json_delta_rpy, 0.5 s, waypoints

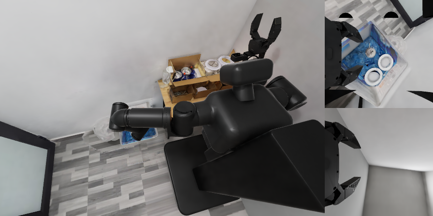R 328 -240 608, 28 11 95, -96 11 27, 107. L 260 491 -198, 25 25 -93, 72 -69 1, 92. Camera -206 369 885, 49 -11 -86, -23 -97 0

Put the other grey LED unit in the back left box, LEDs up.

{"right": {"position": {"x": 0.3, "y": 0.1, "z": -0.2}, "rotation": {"roll": 0.0, "pitch": 0.1, "yaw": 0.0}, "grip": 0.99}, "left": {"position": {"x": 19.3, "y": 29.4, "z": -83.4}, "rotation": {"roll": 0.2, "pitch": 0.4, "yaw": 3.9}}}
